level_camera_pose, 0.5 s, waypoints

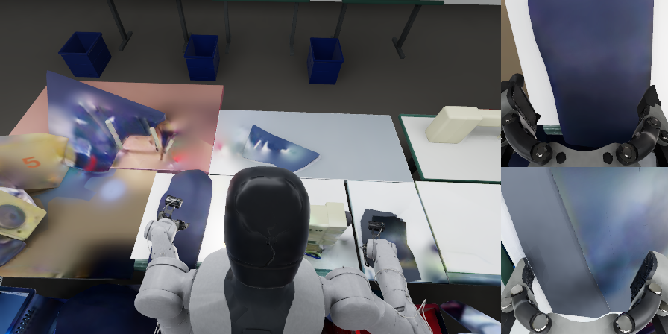R 613 1281 412, 37 87 33, 92 -29 -27, 121. L -353 1147 496, -8 83 55, 96 22 -19, 120. Camera 1301, 0 82 57, 100 0 0
R653820353537587533592471473121 L412787374492583555596522481120

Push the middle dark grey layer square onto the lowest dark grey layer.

R656820353537587533592471473121 L412787374492583555596522481121
